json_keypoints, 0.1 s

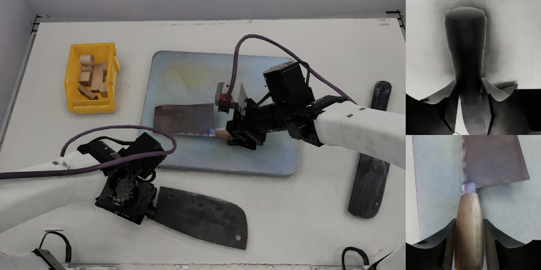R 323 -43 66, 16 76 -63, 98 -19 2, 35. L 160 162 17, 4 13 -99, 93 -37 -1, 31. Camera 1 8 736, 43 3 -90, 1 -100 -3
{"right": {"points": [303.6, -134.2, 141.7, 296.0, -38.0, 65.2, 349.9, -48.7, 66.2]}, "left": {"points": [154.6, 146.2, 135.7, 183.7, 152.1, 16.6, 136.2, 171.0, 16.9]}}

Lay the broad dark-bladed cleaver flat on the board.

{"right": {"points": [299.4, -138.2, 134.5, 307.6, -48.9, 54.2, 327.2, -52.9, 54.1]}, "left": {"points": [154.3, 146.5, 135.6, 169.0, 158.0, 16.7, 150.4, 165.4, 16.8]}}
